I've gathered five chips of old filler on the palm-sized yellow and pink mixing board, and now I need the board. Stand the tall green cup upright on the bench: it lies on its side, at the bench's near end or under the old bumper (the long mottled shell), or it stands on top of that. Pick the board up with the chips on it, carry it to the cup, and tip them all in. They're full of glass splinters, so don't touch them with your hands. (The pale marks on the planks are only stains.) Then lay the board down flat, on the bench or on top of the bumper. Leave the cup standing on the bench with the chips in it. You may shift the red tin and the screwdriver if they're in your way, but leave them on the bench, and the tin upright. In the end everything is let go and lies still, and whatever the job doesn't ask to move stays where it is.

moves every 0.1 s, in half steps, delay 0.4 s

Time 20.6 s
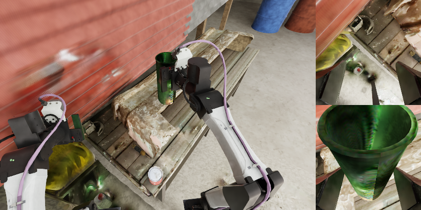C549 R511600376457516589590501543086 L410629329493555583600500509087

R576574511513516504490
R558566516520508503490
R538562519524498504490
R523560521526488505490
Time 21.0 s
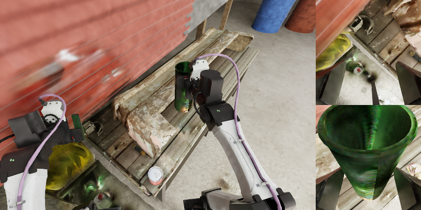C549 R529612374479523595598500522086 L410629329493555583600500509087

R515558523526482503490
R508560525526478503490
R501570525525474501490
R500584521521470500490
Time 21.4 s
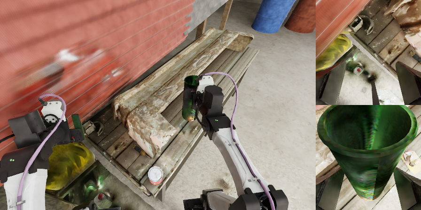C549 R540632376487526596599501513086 L410629329493555583600500509087

R496582513521470500490
R493570509523470498490
R491540504524474496490
R492516500524478494490
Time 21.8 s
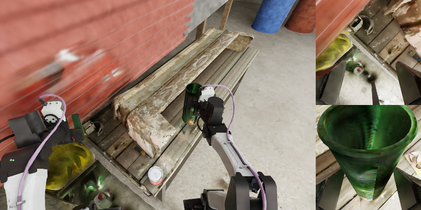C549 R543648380480521596598504520086 L410629329493555583600500509087

R495492496522484494490
R496486493521488493490
R499492489514492494490
R501502488508494494490
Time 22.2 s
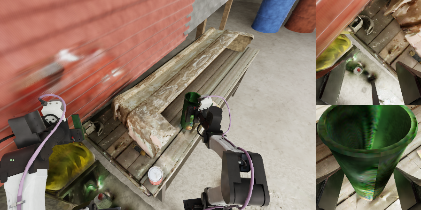C549 R543664382470520593595507529086 L410629329493555583600500509087

R501508488505494495490
R502510486504494495490
R503508488503496497490
R502502494
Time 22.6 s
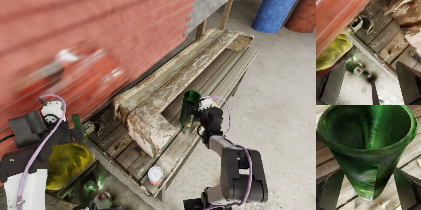C549 R542661383467513593594504533086 L410629329493555583600500509087

R501496498
R500496500
hold
hold
